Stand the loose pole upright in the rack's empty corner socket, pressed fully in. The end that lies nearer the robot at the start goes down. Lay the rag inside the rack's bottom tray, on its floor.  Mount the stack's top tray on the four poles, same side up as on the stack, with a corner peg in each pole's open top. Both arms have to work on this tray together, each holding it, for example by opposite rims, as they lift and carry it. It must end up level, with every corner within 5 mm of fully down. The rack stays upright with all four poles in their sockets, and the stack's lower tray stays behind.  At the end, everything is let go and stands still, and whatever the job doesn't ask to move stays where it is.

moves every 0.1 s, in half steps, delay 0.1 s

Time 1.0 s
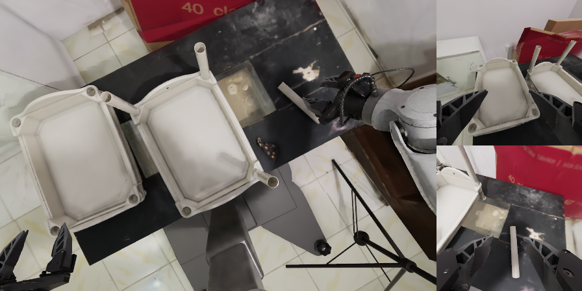C588 R563651288461582542571498571057e595566190 L409619208485559580598500518079e471553103

R566600472478492481500
R558588476482494482500
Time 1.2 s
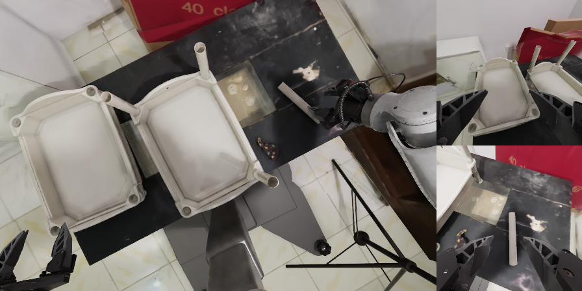C588 R570662284466588534569499573057e596566194 L409619208485559580598500518079e471553103

R551574482484496486500
R535552488487496490500
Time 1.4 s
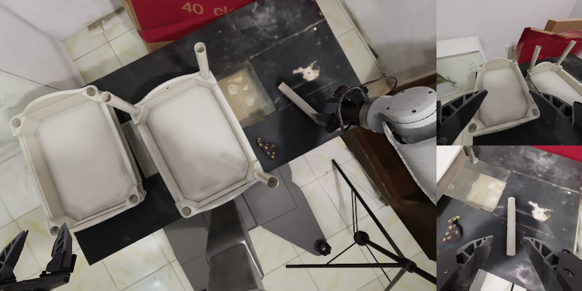C588 R576671282471591528567499574057e595566199 L409619208485559580598500518079e471553103

R526536492492498494500
R509516500
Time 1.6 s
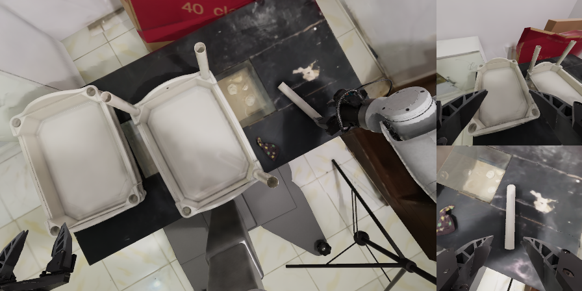C588 R580676280473593524566500575057e595567203 L409619208485559580598500518079e471553103

R503506499
hold
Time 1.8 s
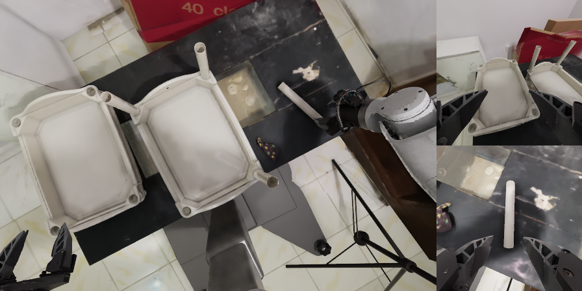C588 R581677280474594523566500575057e594567204 L409619208485559580598500518079e471553103

hold
hold
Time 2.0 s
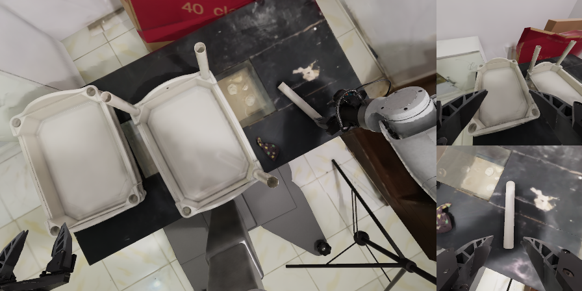C588 R581677280474594523566500575057e594567204 L409619208485559580598500518079e471553103

R496514503500500500493
R495528506500500500493
R489548510
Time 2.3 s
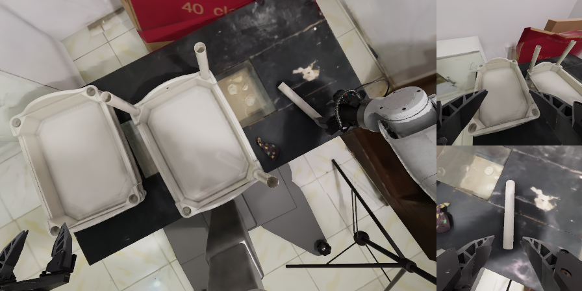C588 R581679280474594523566500575053e593568206 L409619208485559580598500518079e471553103

R485560513500502500500
R483556512
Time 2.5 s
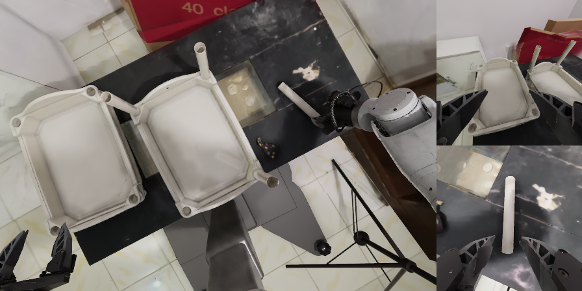C588 R580684281474594523566500575051e589570209 L409619208485559580598500518079e471553103

R485546513
R490534513
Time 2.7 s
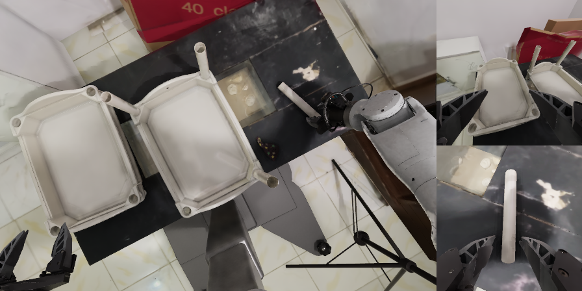C588 R579690282474594523566500575051e585572214 L409619208485559580598500518079e471553103

R489524508
R493512506500502500460
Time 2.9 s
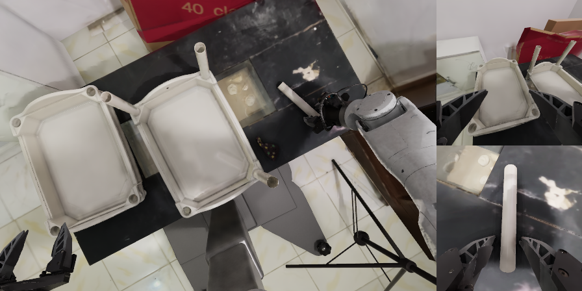C588 R578693283474594523567500575051e582572219 L409619208485559580598500518079e471553103

R496504503500502500460
R497502501500502500464
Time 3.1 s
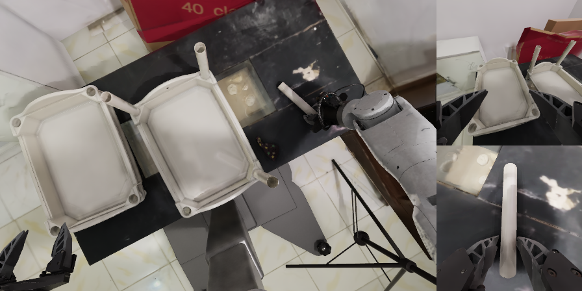C588 R578694284474594523567500574031e580572220 L409619208485559580598500518079e471553103

R498502499500500500475
R498500499500500500475
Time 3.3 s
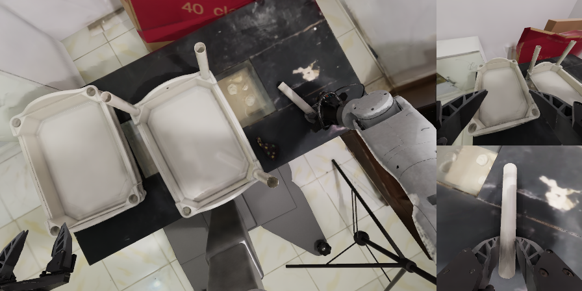C588 R578694284474594523567500574026e580572220 L409619208485559580598500518079e471553103

R498500499500500500475
hold
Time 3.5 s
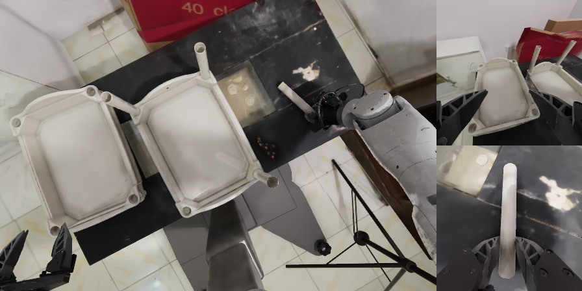C588 R577694284474594523567500574026e580572220 L409619208485559580598500518079e471553103

hold
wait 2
R499482497 L508496506501502498475
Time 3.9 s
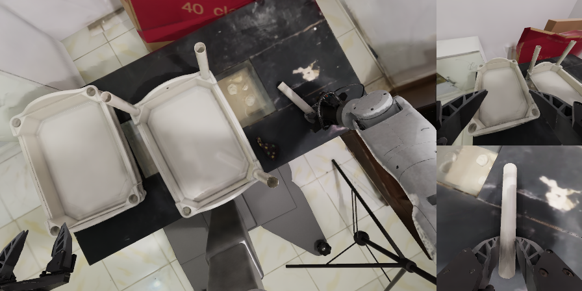C588 R577694284474594523567500574026e581572220 L409619208485559580598500518079e471553103

R497464496 L516494512501506494475
R487434494503496504490 L529488523501510489486
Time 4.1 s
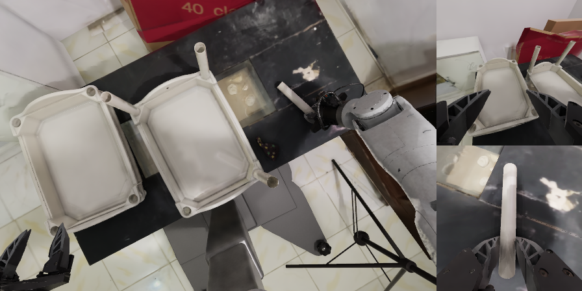C588 R577692283475594523567500574026e582572217 L410619209487559580599499517062e471553103

R477414489504494506490 L535482530503512488500
R450406485508488515490 L547476540506516483500
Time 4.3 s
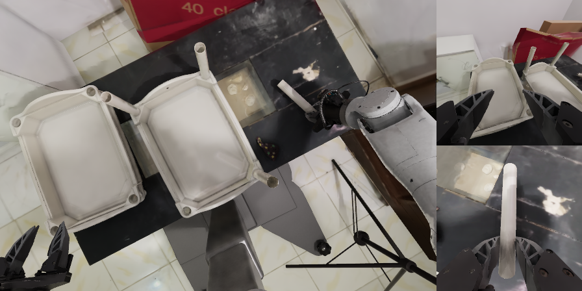C588 R574685283473593523567501574026e587571210 L413618211492559580599495514055e469554103

R427406481512484521490 L555474544505518480500
R419408479513482524490 L560468551505522480500
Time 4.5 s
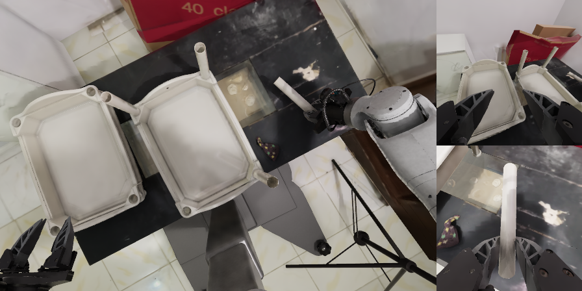C588 R568675282465590525563502578026e592569203 L419615215501558582599487508054e466555103

R417408479513482524490 L566468553504522478500
R413410479511482523490 L566466553505522476500
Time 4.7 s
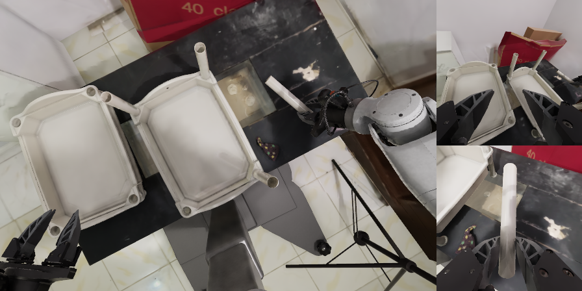C588 R559665280456586527558504582026e595567197 L425613220512556582598479500054e463556104

R409410477510482525490 L567466554507524477500
R407414476512482526490 L565468555506524478500
